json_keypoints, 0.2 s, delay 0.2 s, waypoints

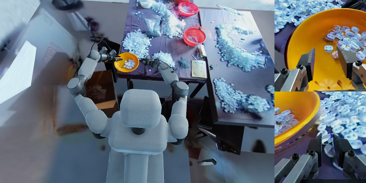R 804 23 10, 59 71 -39, 77 -64 0, 21. L 751 217 75, 48 -63 -62, -80 -60 -1, 35. Camera -180 2 1174, 46 2 -89, 7 -100 1
{"right": {"points": [733.4, -62.3, 56.5, 788.1, 36.1, 10.2, 819.5, 10.2, 10.2]}, "left": {"points": [693.6, 292.1, 149.0, 729.0, 200.5, 74.9, 772.6, 233.4, 75.2]}}

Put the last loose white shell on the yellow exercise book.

{"right": {"points": [727.6, -76.7, 107.7, 789.7, 16.3, 63.0, 805.3, 3.7, 62.9]}, "left": {"points": [693.5, 291.7, 148.5, 728.5, 199.8, 74.4, 772.8, 233.1, 74.6]}}
